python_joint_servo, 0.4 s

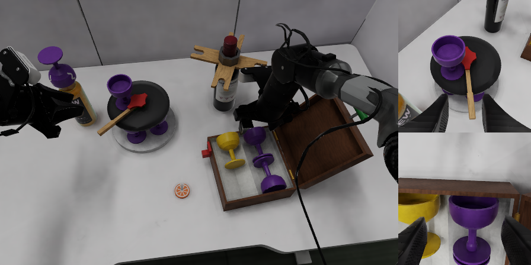R joints 17 113 -80 6 60 8, 369 -171 100, 5 15 -99, 12 -98 -14, 65. L joints 8 90 -61 -60 54 97, 385 210 223, 45 -62 -64, -81 -59 0, 29. Camera 17 1 694, 51 -5 -86, -10 -99 0
right.servo_j([0.303, 1.971, -1.395, 0.102, 1.043, 0.141])
right.gripper.move(0.065)
left.servo_j([0.137, 1.570, -1.073, -1.047, 0.937, 1.696])
left.gripper.move(0.029)

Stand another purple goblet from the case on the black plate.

right.servo_j([0.299, 1.982, -1.409, 0.094, 1.063, 0.141])
right.gripper.move(0.064)
left.gripper.move(0.030)
